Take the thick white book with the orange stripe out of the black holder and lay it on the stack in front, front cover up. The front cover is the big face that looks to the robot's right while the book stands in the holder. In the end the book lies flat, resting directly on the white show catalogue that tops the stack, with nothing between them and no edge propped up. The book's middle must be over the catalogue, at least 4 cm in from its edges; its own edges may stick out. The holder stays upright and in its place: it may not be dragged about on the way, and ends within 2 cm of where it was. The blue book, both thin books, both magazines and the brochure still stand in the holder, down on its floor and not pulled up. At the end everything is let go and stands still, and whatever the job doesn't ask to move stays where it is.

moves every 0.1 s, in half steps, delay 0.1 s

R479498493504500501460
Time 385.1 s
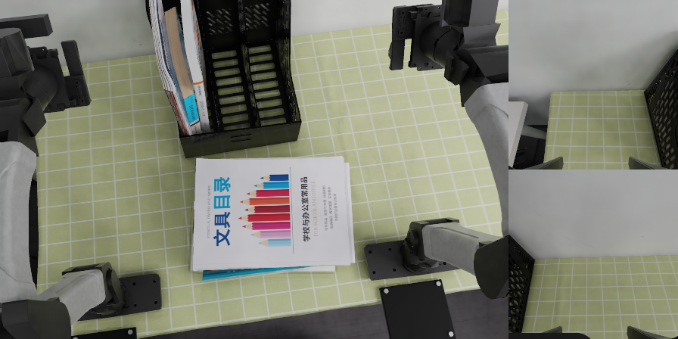C572 R567688368490568573599501514073 L416686347488568573599502515075

R458494486506500501460
R435496475508500503472
R426504467506502503493
R426516463506506503508
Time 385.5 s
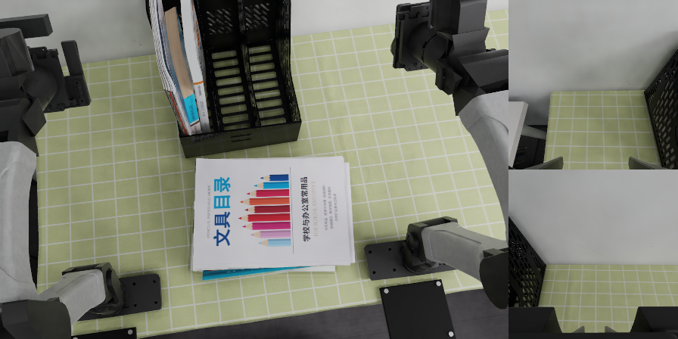C572 R559684366486562577598501518028 L416686347488568573599502515075

R459530472498510500500
R463532473498512500500
R453530473500512500500
R432528466502506500500
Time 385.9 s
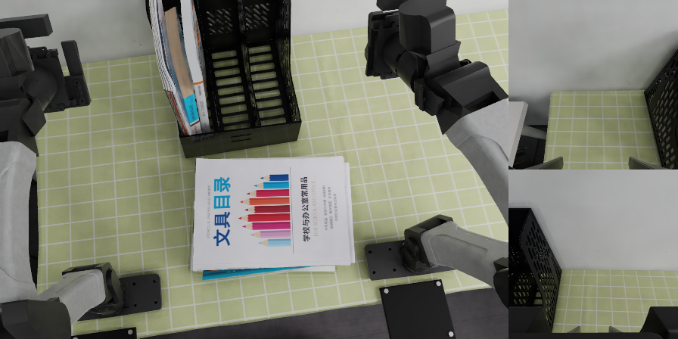C572 R548682363484557580598502519032 L416686347488568573599502515075

R432526466502508500500
R436524467504510501500
R435526471504512499500
R435528473504512499500
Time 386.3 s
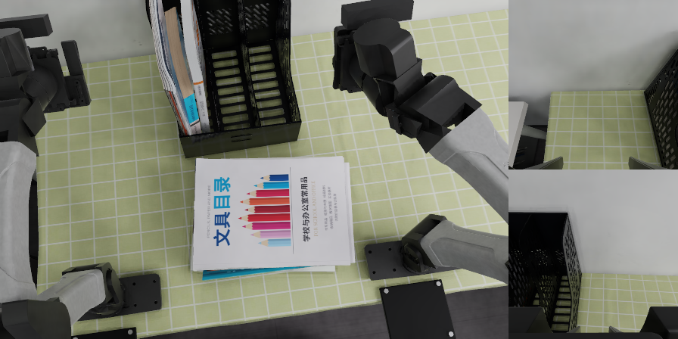C572 R534680357480552583598503522032 L416686347488568573599502515075

R433530476505512497500
R430524478506512497500
R428516478510512499500
R426504480512512502500
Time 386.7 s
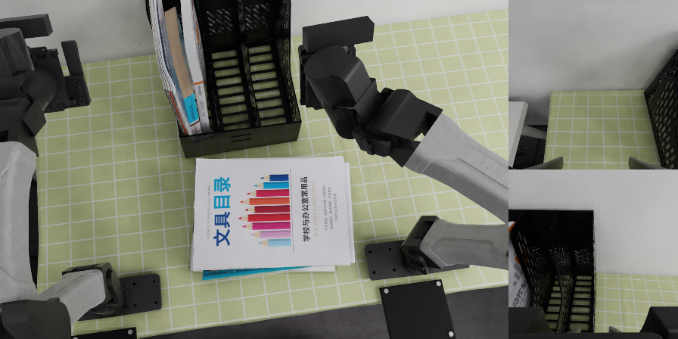C572 R519682351480548585597502522032 L416686347488568573599502515075

R426496480514510504500
R453498491510510503500
R453502489508510501500
R441502486510508501500
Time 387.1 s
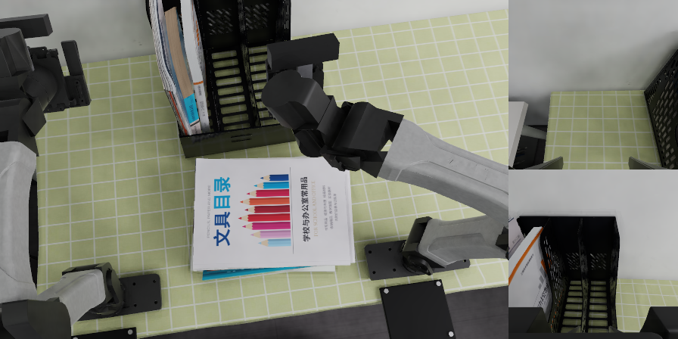C572 R509680348480542588598503521032 L416686347488568573599502515075

R421502475512504502500
R446510482508504499500
R448508485508506499500
R440504483510506499500
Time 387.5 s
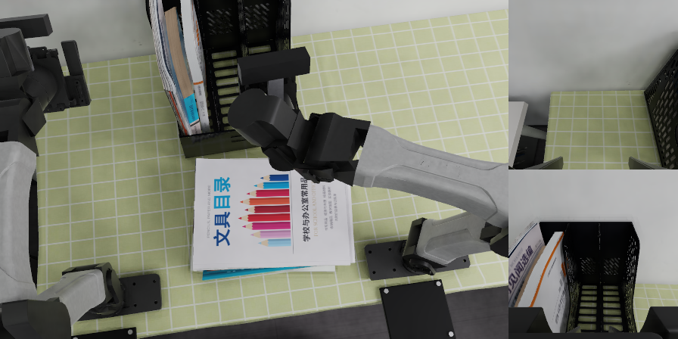C572 R499679344479537590598503522032 L416686347488568573599502515075

R424504477510504501500
R444510482508504499500
R455512488506504499500
R459508488506504499500
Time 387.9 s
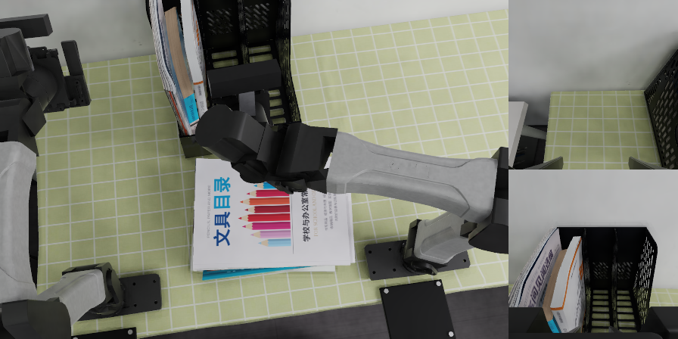C572 R489677341478533592597504522032 L416686347488568573599502515075

R458508486506504501500
R461514487506502499500
R467516489
R473518492505502497500
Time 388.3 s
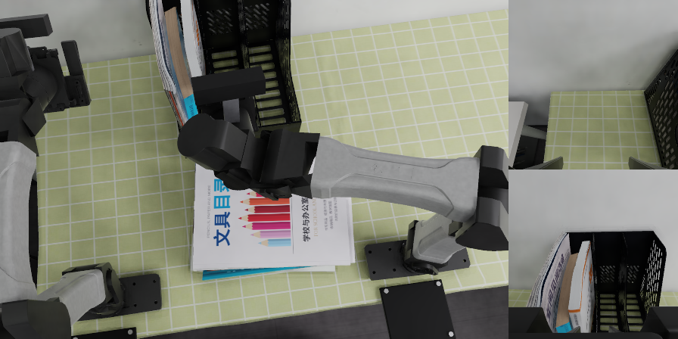C572 R483676340477529593597505522032 L416686347488568573599502515075

R475516490
R477518491
R475518490503502494500
R475520490503502494500
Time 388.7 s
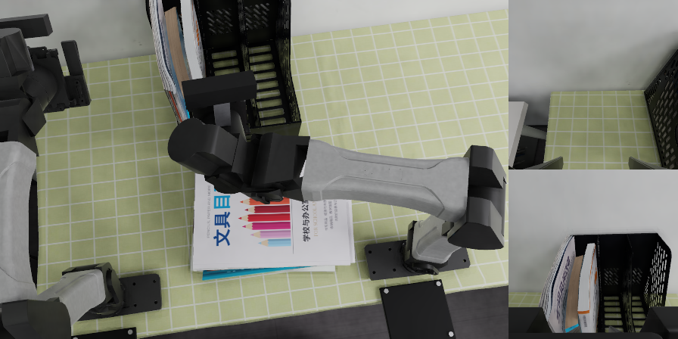C572 R480675339477527594597506522032 L416686347488567573599502515075

R481522491501500494500
R487522494
R491522495
R491522495
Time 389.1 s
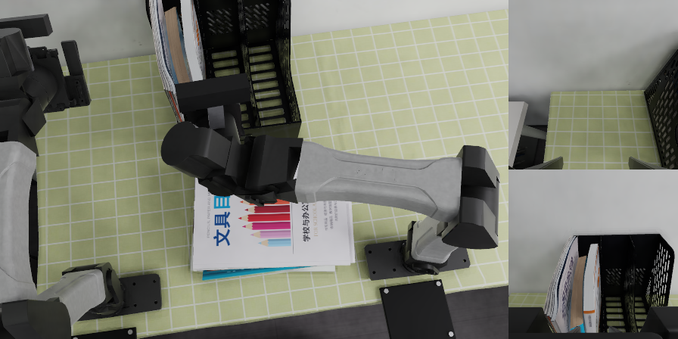C572 R479675338477527594597506522032 L416686347488567573599502515075

R491522495
R491522495
R492520497
R496512497
R500506500
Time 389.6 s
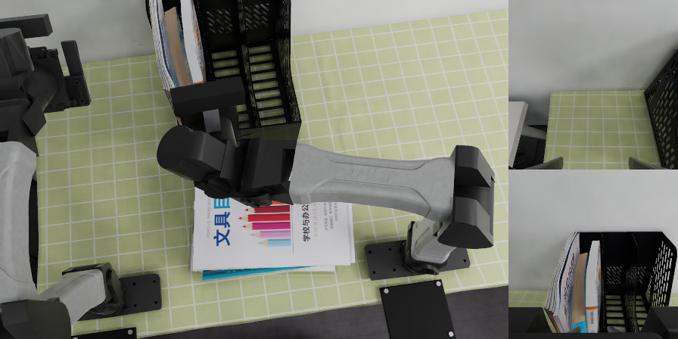C572 R478678338478527594597504522032 L416686347488567573599502515075

hold
hold
R496508512500498498500
R493512523500494498500
R490522543501488496500
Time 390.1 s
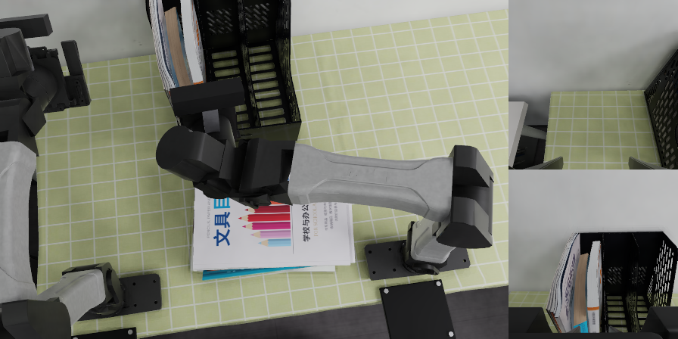C572 R476676338476525594597508522032 L416686347488567573599502515075

R492540557499484490500
R500556569497486481500
R499556563497488479500
R498550540497488481500
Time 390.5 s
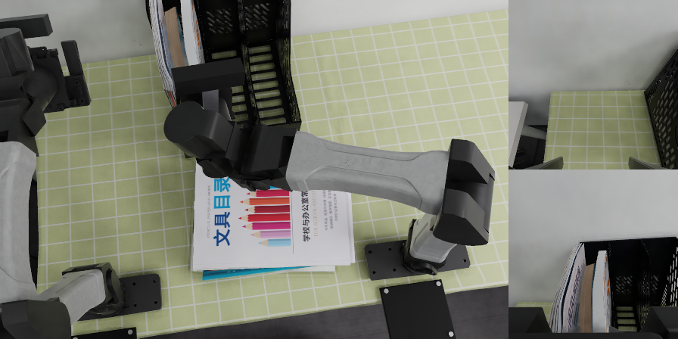C572 R473677348473524593596511525032 L416686347488567573599502515075

R497548534497490481500
R500542532496492483500
R499538536498494488500
R500530530497496490500
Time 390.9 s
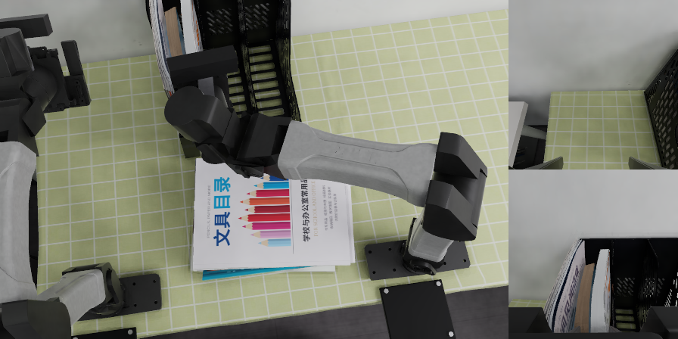C572 R472681352471525592596507528032 L416686347488567573599502515075

R500522526499496492500
R501518524499496494500
R500514526499496494500
R502514529499496494500
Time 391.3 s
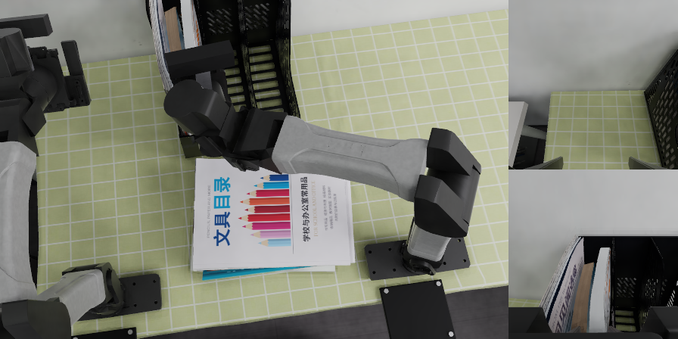C572 R472684355472526592596506528032 L416686347488567573599502515075

R500512528499496494500
R498508526
R499502520
R500500516
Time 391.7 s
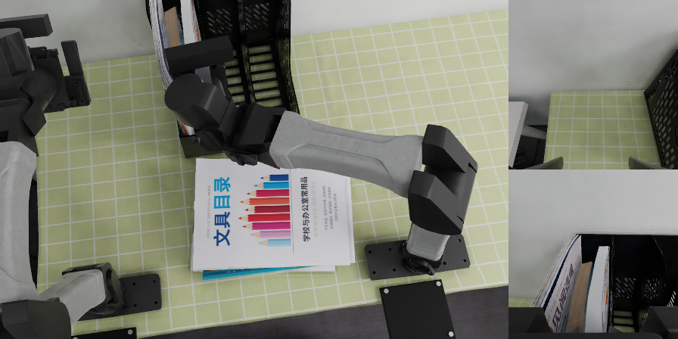C572 R472685358472527592596505528032 L416686347488567573599502515075

R500500514
R500500514
R500500514
R502500512
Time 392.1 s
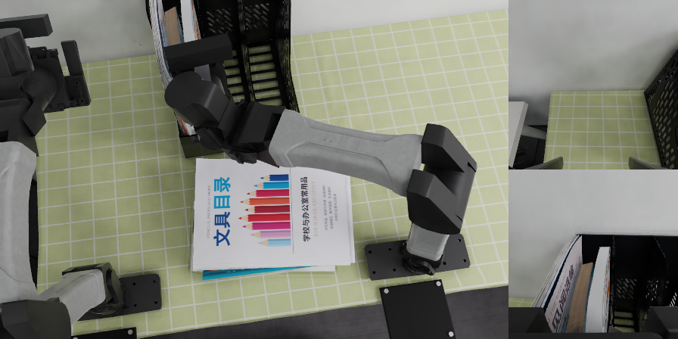C572 R472685359471528592596504529032 L416686347488567573599502515075

R501500506
hold
hold
hold
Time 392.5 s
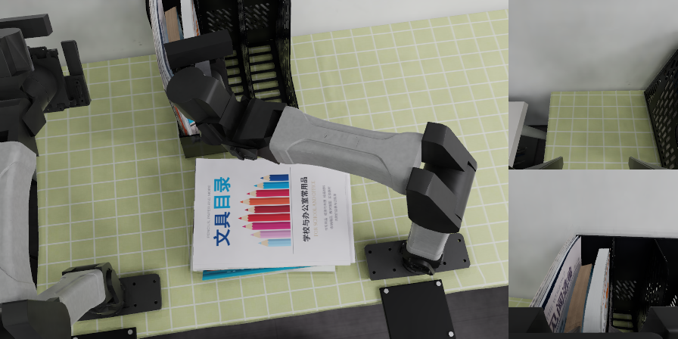C572 R472685359471528591595503530032 L416686347488567573599502515075

R500500500500500502468
R500498500500500502468
R502498500500500500481
R502498498500502500482
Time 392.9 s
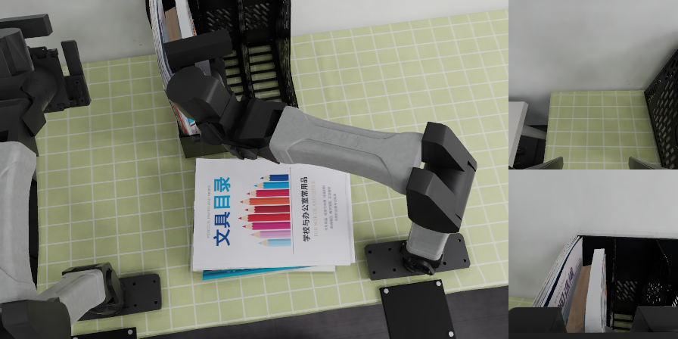C572 R471685359470528591595504530018 L416686347488567573599502515075

R502482498500502500482
R502464498
R503428496
R505394497503502505490
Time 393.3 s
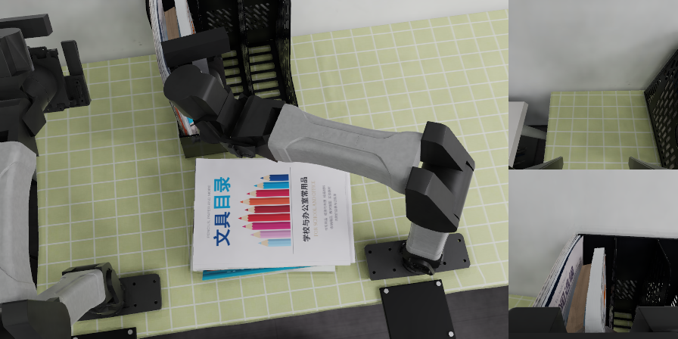C572 R471685359470532590595500531018 L416686347488567573599502515075

R504360499507504511490
R504330501510506516490
R508350503513508520490
R511348493515508522490
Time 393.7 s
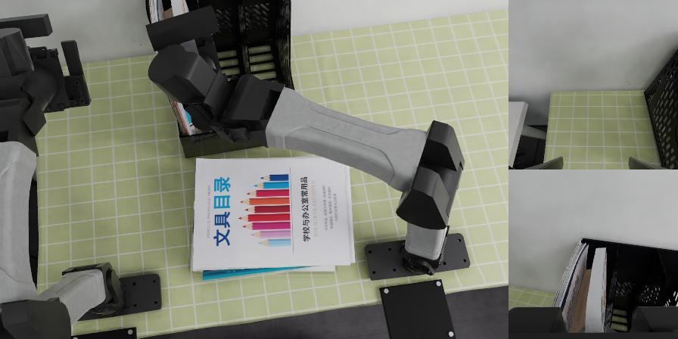C572 R470673358470535589594498533018 L416686347488567573599502515075

R519352480514508518490
R524368471512510516490
R519384466513510520490
R519406462513508520490
